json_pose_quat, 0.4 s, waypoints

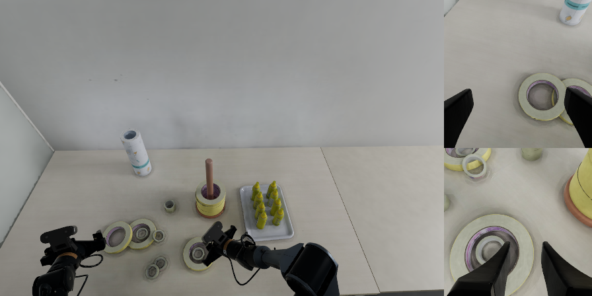R 238 -38 64, 49 54 -69, 74 -67 0, 34. L 204 365 198, 71 26 -66, 31 -95 -4, 99. Camera -92 -54 963, 66 -4 -75, -4 -100 2
{"right": {"position": [0.238, -0.038, 0.064], "rotation": [0.161, -0.838, -0.375, -0.363], "gripper": 0.034}, "left": {"position": [0.204, 0.365, 0.198], "rotation": [0.082, -0.900, -0.134, -0.405], "gripper": 0.099}}

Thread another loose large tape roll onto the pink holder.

{"right": {"position": [0.244, -0.031, 0.020], "rotation": [0.148, -0.855, -0.329, -0.372], "gripper": 0.035}, "left": {"rotation": [0.083, -0.901, -0.135, -0.405]}}
